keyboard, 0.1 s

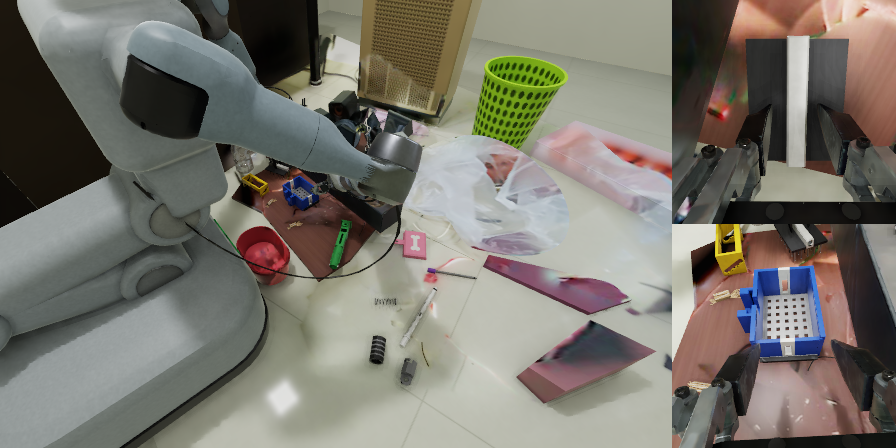R -69 773 894, -51 65 56, 74 0 68, 57. L -253 850 1134, 19 98 -10, -46 0 -89, 35. Camera 893, 0 74 68, 100 0 0

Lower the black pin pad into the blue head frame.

R> x1 L> s1 x1
